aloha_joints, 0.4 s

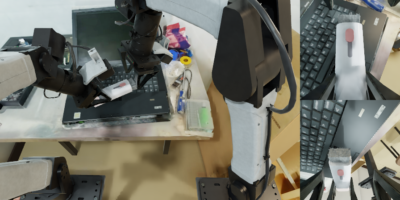R joints 37 118 108 -80 -17 96, 283 52 158, -17 24 -96, -85 -53 1, 68. L joints 1 69 41 -41 34 54, 247 141 121, 31 -55 -78, -87 -50 1, 40. Camera -85 -3 570, 57 1 -82, 2 -100 0
[0.017, 1.202, 0.709, -0.712, 0.592, 0.950, 0.41, 0.653, 2.051, 1.890, -1.395, -0.298, 1.669, 0.70]

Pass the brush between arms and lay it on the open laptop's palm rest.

[0.017, 1.203, 0.710, -0.712, 0.592, 0.950, 0.34, 0.675, 2.095, 1.933, -1.375, -0.338, 1.738, 0.69]
